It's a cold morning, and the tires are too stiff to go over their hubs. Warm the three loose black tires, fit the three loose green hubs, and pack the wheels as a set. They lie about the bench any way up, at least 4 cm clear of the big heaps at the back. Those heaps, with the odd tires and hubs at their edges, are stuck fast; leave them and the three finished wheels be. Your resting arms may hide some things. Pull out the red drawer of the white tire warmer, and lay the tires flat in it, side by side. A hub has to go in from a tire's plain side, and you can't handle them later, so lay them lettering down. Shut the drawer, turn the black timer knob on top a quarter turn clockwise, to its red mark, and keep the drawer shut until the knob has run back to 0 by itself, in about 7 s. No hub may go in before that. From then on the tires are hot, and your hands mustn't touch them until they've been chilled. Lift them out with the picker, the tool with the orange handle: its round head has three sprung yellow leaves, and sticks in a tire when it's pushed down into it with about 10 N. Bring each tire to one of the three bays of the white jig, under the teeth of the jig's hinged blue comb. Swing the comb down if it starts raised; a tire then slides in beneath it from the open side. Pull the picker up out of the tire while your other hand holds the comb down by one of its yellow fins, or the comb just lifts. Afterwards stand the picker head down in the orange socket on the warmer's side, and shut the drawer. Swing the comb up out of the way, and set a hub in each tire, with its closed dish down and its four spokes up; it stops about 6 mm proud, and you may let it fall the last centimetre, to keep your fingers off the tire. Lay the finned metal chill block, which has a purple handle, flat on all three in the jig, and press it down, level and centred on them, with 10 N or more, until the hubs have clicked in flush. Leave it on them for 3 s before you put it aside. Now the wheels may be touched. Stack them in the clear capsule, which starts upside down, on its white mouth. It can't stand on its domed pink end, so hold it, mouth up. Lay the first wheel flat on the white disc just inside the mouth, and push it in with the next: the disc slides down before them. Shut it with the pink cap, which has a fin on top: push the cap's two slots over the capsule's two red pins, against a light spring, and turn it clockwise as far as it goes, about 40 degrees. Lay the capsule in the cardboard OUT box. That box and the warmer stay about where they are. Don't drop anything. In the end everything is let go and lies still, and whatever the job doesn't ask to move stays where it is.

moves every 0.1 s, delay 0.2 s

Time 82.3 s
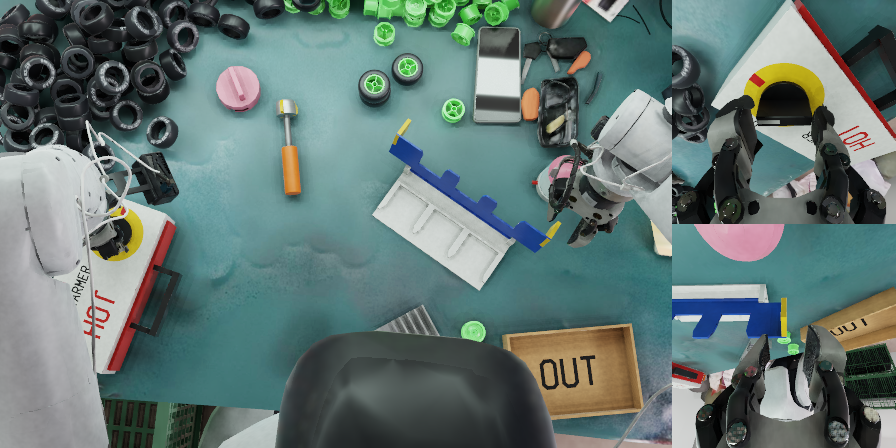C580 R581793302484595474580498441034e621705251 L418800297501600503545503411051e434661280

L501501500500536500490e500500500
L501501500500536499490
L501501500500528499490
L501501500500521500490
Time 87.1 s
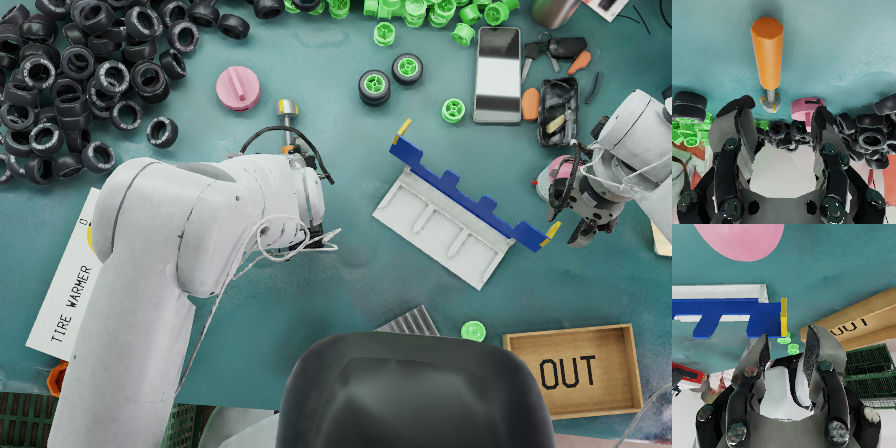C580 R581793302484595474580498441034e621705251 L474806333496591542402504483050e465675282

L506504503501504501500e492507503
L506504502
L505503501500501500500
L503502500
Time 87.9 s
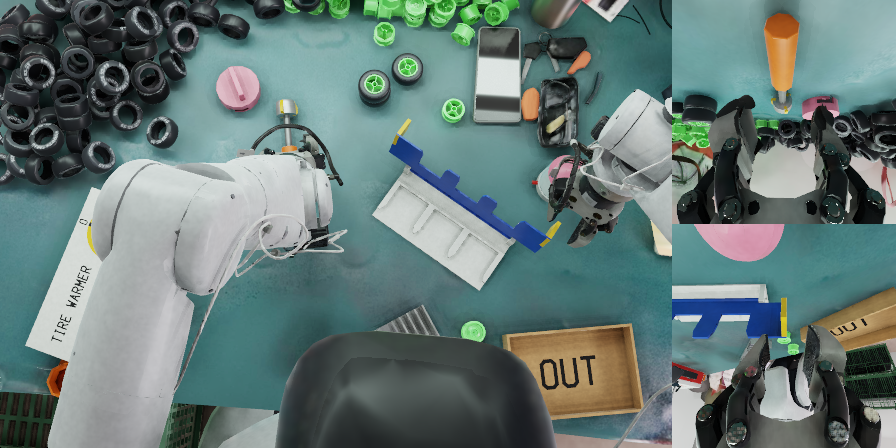C580 R581793302484595474580498441034e621705251 L477807335497590544401503488050e464678283

hold
hold
hold
hold
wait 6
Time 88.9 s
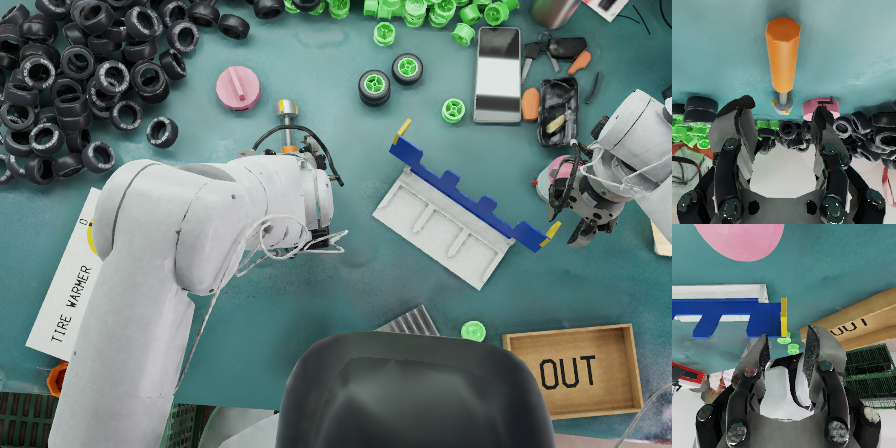C580 R581793302484595474580498441034e621705251 L478807335497590544401503488050e465679283

hold
hold
hold
hold
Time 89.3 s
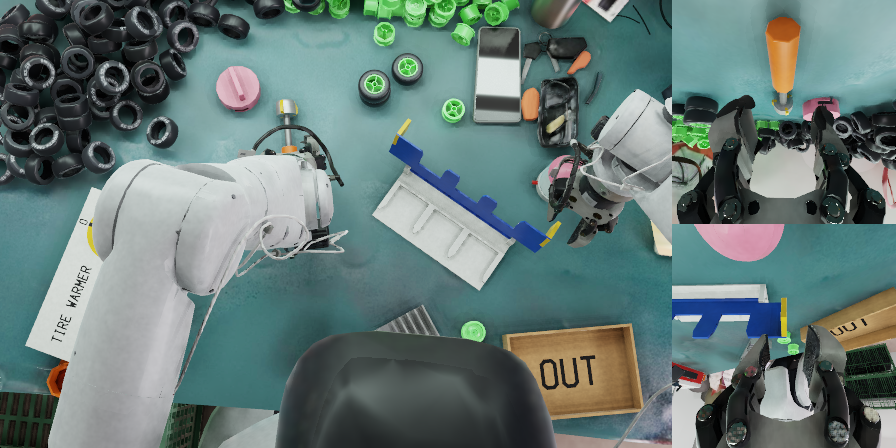C580 R581793302484595474580498441034e621705251 L478807335497590544401503488050e465679283

hold
hold
hold
hold
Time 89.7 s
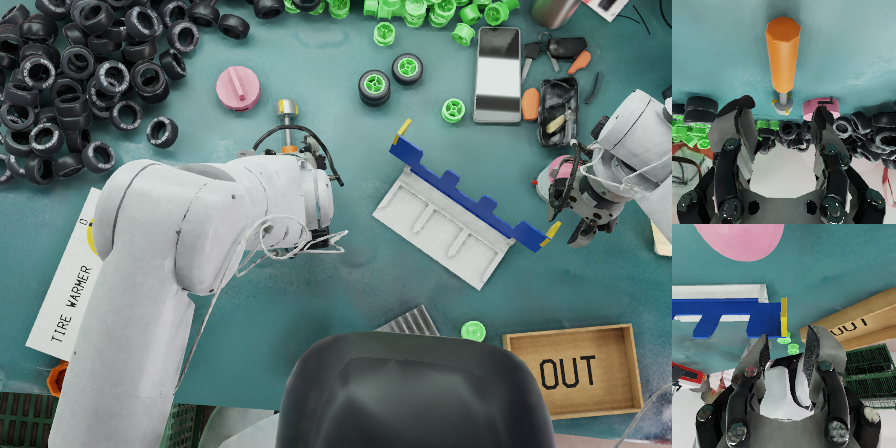C580 R581793302484595474580498441034e621705251 L478807335497590544401503488050e465679283

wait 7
L500504500500501500500
L500508501500502500500
L501512500500502500500
L501509499
L501508499e493509502
L501509500e492510503
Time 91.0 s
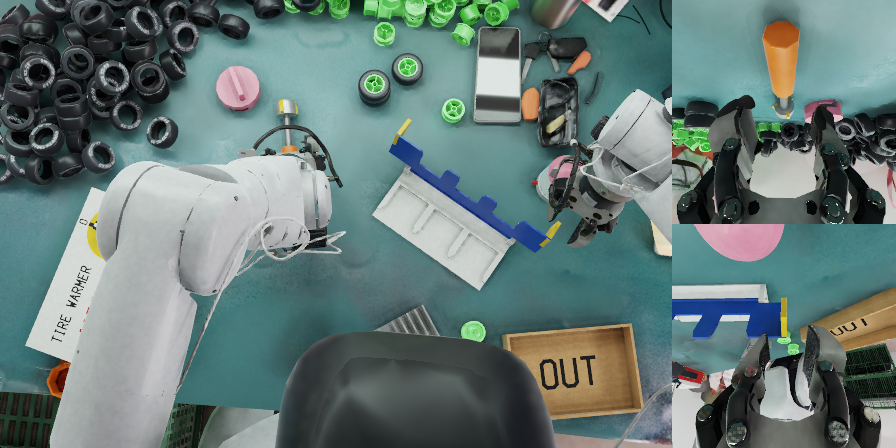C580 R581793302484595474580498441034e621705251 L478810336498590544400502491050e465681283

L500512499
L500512498
L499512499
L499511499
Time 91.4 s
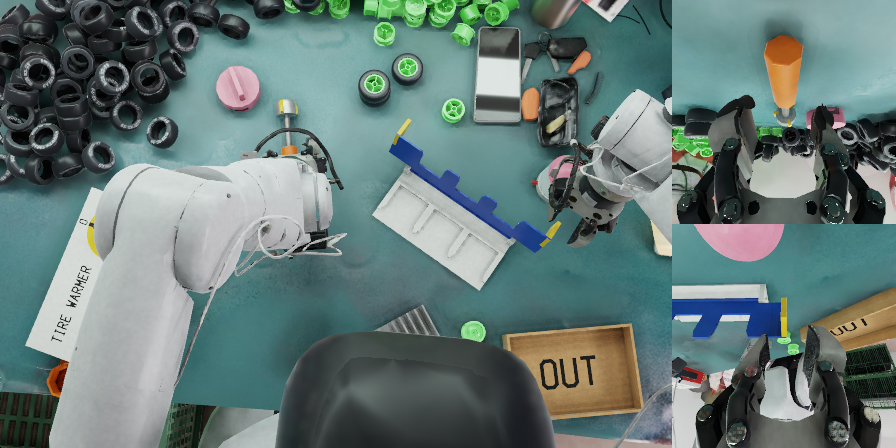C580 R581793302484595474580498441034e621705251 L478813336498590545400502491050e463684283

L501510499
L501509499
L501509499
L500509499
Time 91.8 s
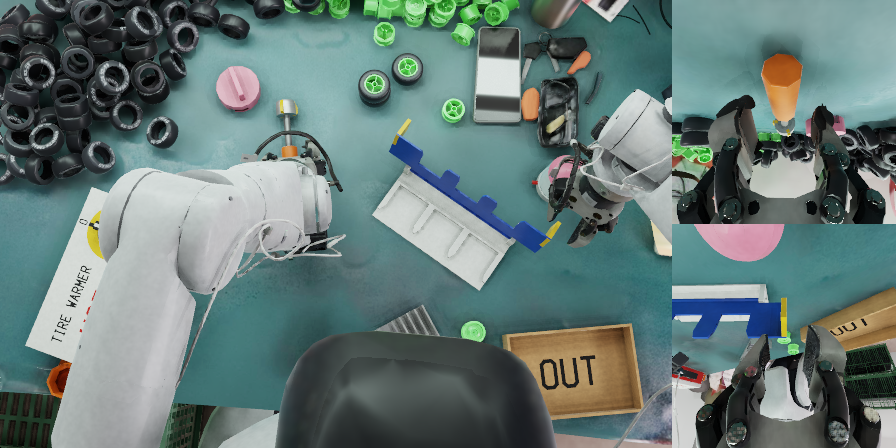C580 R581793302484595474580498441034e621705251 L478816336498590545400502491050e463688283

L501507498
L500504498500500499460
L501502499500500499460
L500502499500500500461
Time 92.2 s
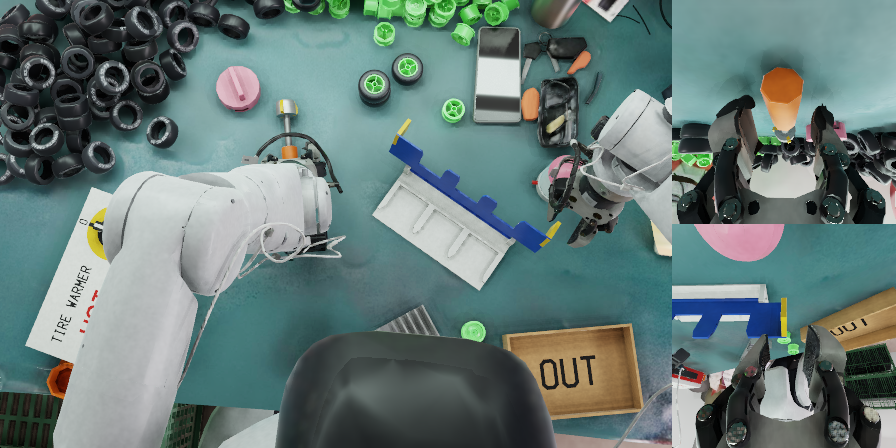C580 R581793302484595474580498441034e621705251 L478819336498589545400502491045e463690283

L499502499500500500475
L499502499500500500475
L499502498500500500475
L499502498
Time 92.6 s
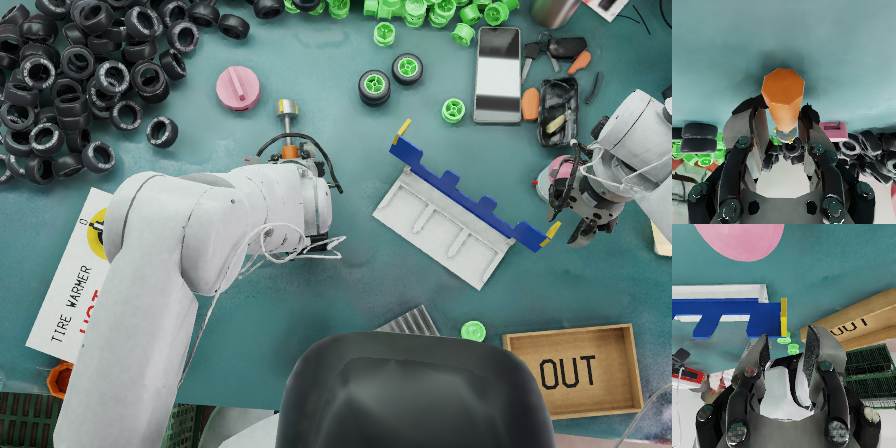C580 R581793302484595474580498441034e621705251 L478819336499589545400503491025e463690283

L499502498
L499502498
L499502498
L499502498
L499502499
L499502499
L499502498
L499487498
L499473498
L498467501498496496490
L497471500497492491490
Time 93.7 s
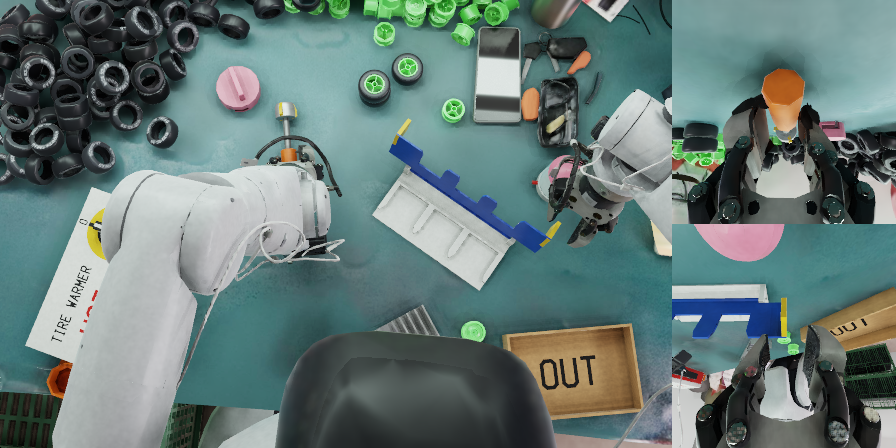C580 R581793302484595474580498441034e621705251 L478817335498590544400502492025e463688283

L496482498496489488490
L497488498495487486490
L498492498494486485490
L497492498494486485490
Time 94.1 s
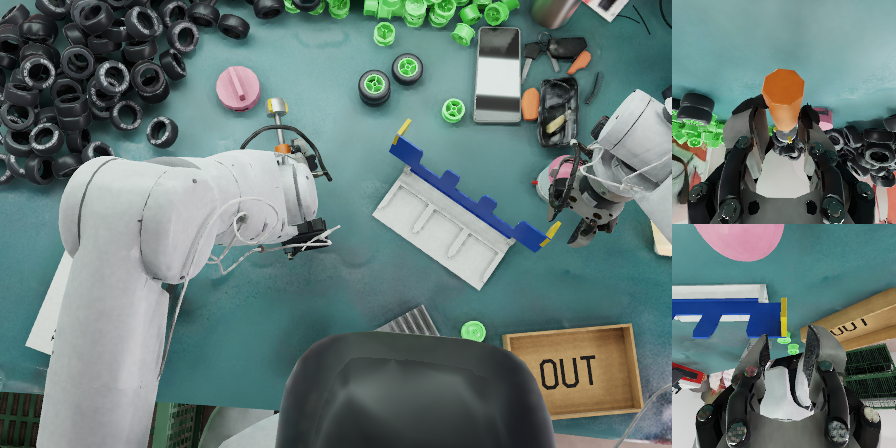C580 R581793302484595474580498441034e621705251 L476809333505592539403514480025e456678284

L497492498495487486490
L497492497495487486490
L498492497494487485490
L497493497494486485490
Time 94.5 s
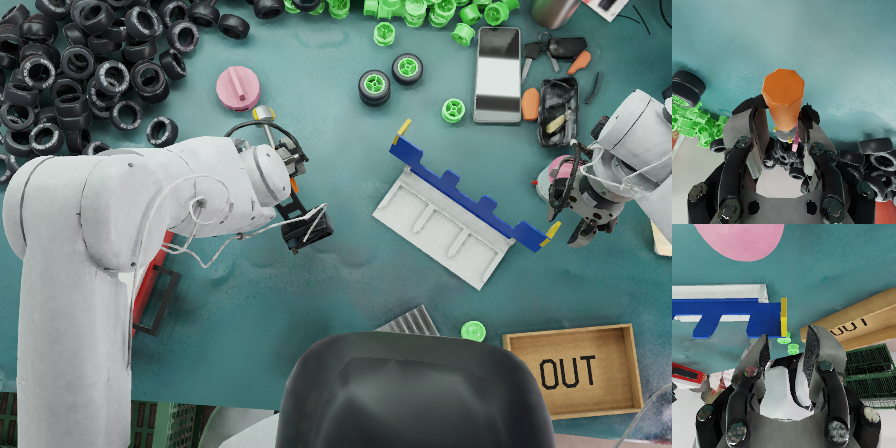C580 R581793302484595474580498441034e621705251 L474808330516593533413529460025e445676285

L496492498495486485490
L497493497494487485490e478498496
L496494496494487486490e479499496
L495493498495487486490
